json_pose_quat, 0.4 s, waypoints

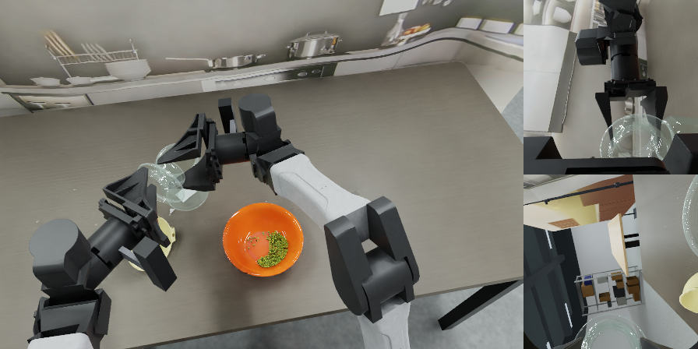R 430 97 251, 10 99 -11, -15 -9 -98, 59. L 393 132 286, 74 -67 -7, -16 -8 -98, 39. Camera -1 2 824, 57 -10 -82, -17 -99 0
{"right": {"position": [0.430, 0.097, 0.251], "rotation": [0.667, -0.740, 0.092, 0.015], "gripper": 0.059}, "left": {"position": [0.393, 0.132, 0.286], "rotation": [0.222, -0.349, 0.641, -0.647], "gripper": 0.039}}

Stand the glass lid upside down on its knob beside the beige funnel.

{"right": {"rotation": [0.663, -0.742, 0.093, 0.014], "gripper": 0.018}, "left": {"position": [0.401, 0.127, 0.285], "rotation": [0.224, -0.355, 0.635, -0.648], "gripper": 0.040}}
